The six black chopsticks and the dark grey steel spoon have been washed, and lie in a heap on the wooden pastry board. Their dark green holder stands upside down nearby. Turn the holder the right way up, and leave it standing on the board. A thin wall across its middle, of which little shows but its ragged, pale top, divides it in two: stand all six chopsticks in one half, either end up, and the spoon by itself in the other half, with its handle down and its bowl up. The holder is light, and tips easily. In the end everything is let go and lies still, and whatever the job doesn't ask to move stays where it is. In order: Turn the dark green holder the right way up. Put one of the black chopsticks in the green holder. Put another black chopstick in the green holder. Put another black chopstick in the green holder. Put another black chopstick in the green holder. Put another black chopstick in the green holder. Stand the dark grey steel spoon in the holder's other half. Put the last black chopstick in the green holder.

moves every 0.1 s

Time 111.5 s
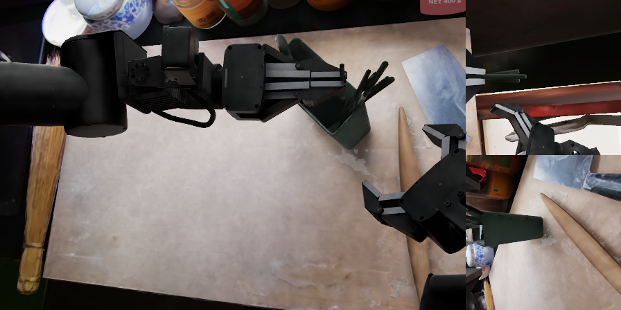C563 R489642287451564559423501436082e517603172 L478630307598516493491511401005e366569292

L501506500
L501504500
L501502499500500500516
L501501500500500499516
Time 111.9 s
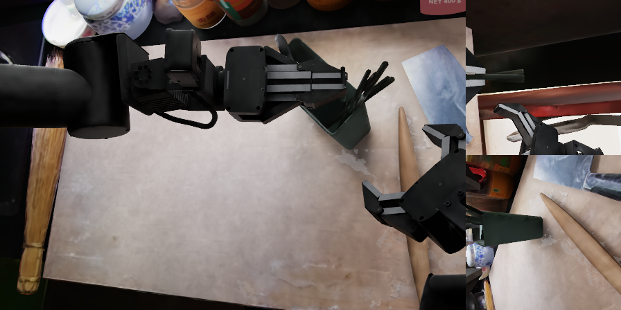C563 R489642287451564559423501436082e517603172 L478632307599516493491511401011e366570292

L501501500500500499512
hold
hold
hold
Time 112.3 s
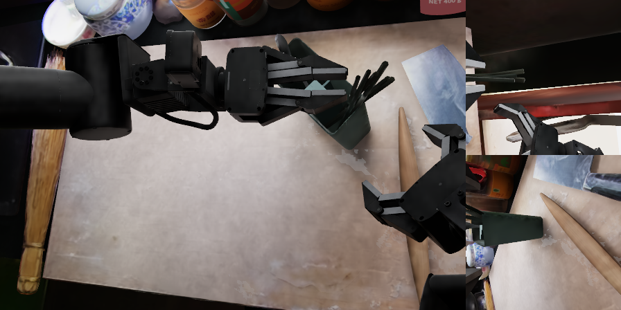C563 R489642287451564559423501436082e517603172 L478632307599515493491511401019e367571292

L489497501
L478495502
L467492505500499501506
L464489506500500501506
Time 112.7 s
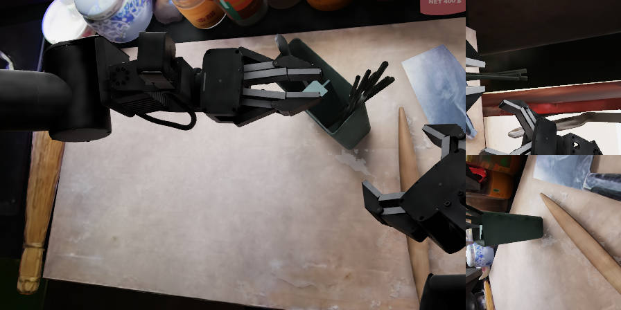C563 R489642287451564559423501436082e517603172 L469630307598516492490511401022e360568290

L470489506
L470481506500499500517e469488488
L466472504500499500516e463483484
L464465508501498499530
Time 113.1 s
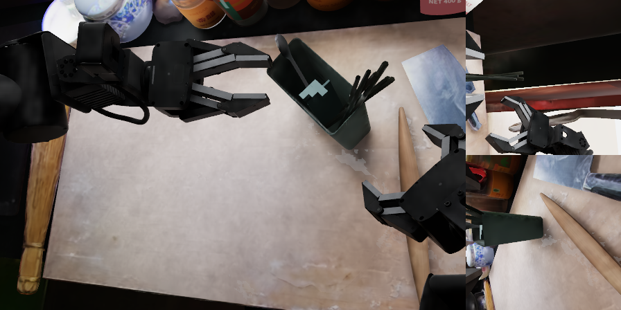C563 R489642287451564559423501436082e517603172 L456621308598516492490510401042e347561286

L466463507501499499523
L467463507500499500533
L467463507501499500523
L480476506501499499514e479489483
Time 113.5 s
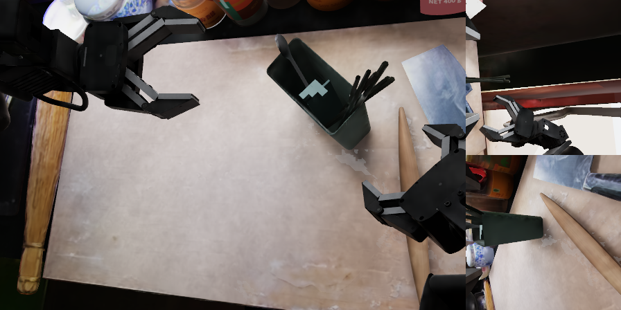C563 R489642287451564559423501436082e517603172 L444608310598516492490511401078e336552279

L492491504e491499491
hold
hold
hold
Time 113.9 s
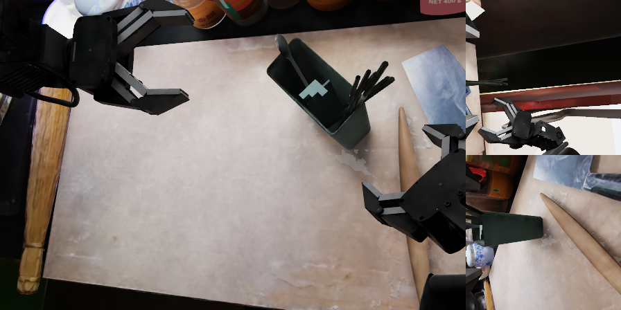C563 R489642287451564559423501436082e517603172 L443607310599515493491511401079e334552278

hold
hold
hold
hold
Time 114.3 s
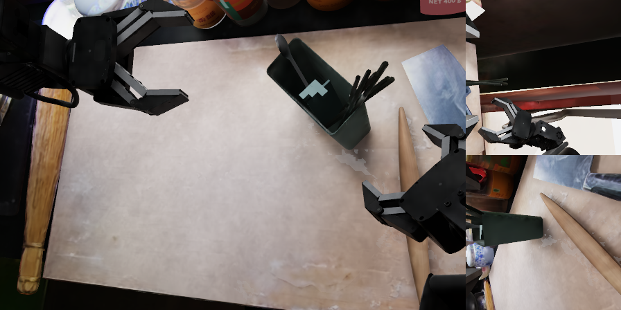C563 R489642287451564559423501436082e517603172 L443607310599515493491511401079e334552278

hold
hold
hold
hold
